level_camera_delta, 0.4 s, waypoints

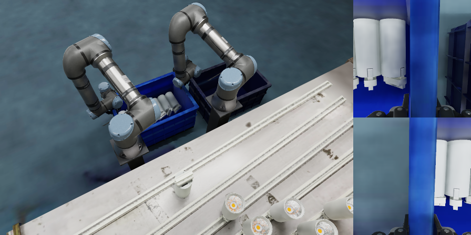R -467 1430 939, 1 100 -1, 89 0 46, 31. L 46 1435 1201, 1 100 -1, 89 0 46, 31. Camera 1803, 0 85 53, 100 0 0

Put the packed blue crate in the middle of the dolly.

R500500500500500500534 L500498500500500500534
